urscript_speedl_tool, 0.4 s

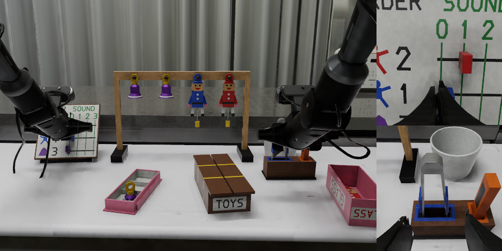R 214 227 723, -1 52 86, 100 0 1, 50. L -316 251 873, -6 50 86, 100 0 7, 0. Camera 323, 0 25 97, 100 0 0

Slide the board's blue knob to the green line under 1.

speedl(in_tool([0.000, 0.000, 0.000, 0.00, 0.00, 0.00]), a=5) # right
rq_move(126) # right
speedl(in_tool([0.000, 0.029, 0.000, 0.00, 0.00, 0.00]), a=5) # left
rq_move(254) # left
